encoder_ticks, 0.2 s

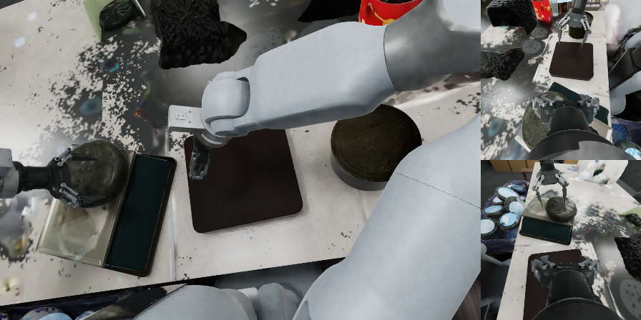R joints -136 -52 81 117 81 -24 -8, 391 21 209, 14 57 -81, 99 -15 7, 102. L joints 94 10 -45 -114 -43 25 54, 379 253 229, 13 -45 -88, -98 -17 -6, 102. Camera 105 -226 867, 34 18 -92, -16 -96 -24
505,1452,2965,3378,2972,1780,1956,102,3117,2160,1542,745,1560,2337,2658,102

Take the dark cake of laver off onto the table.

485,1419,2986,3367,2997,1780,1983,102,3066,2134,1579,768,1598,2339,2702,102
